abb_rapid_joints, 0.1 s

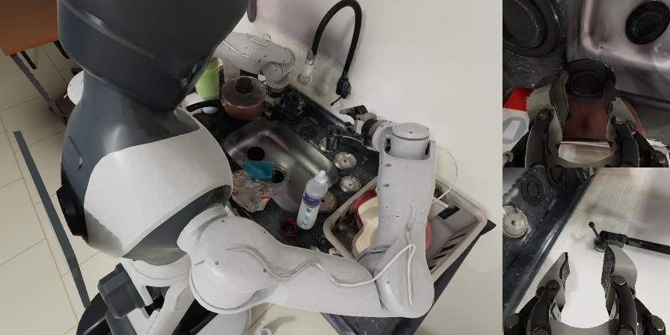R joints -10 -46 24 -79 -123 -28 -42, 567 -78 220, 34 84 -42, 16 39 91, 38. L joints -17 -67 30 -65 7 -38 -62, 540 215 52, 10 13 -99, -98 -17 -13, 36. Camera -55 -353 777, 39 45 -81, 77 -64 1
T_ROB_R: MoveAbsJ [-10.2,-45.8,24.1,-79.3,-123.0,-28.1,-41.6], vmax, fine, tool0;
T_ROB_R: g_MoveTo 38.3;
T_ROB_L: MoveAbsJ [-17.5,-67.0,30.3,-64.7,7.4,-37.7,-62.0], vmax, fine, tool0;
T_ROB_L: g_MoveTo 36.5;

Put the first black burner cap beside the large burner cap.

T_ROB_R: MoveAbsJ [-10.2,-45.8,24.2,-79.2,-123.0,-28.0,-41.7], vmax, fine, tool0;
T_ROB_L: MoveAbsJ [-15.1,-71.4,30.3,-54.6,9.3,-41.8,-59.9], vmax, fine, tool0;
T_ROB_L: g_MoveTo 0.0;
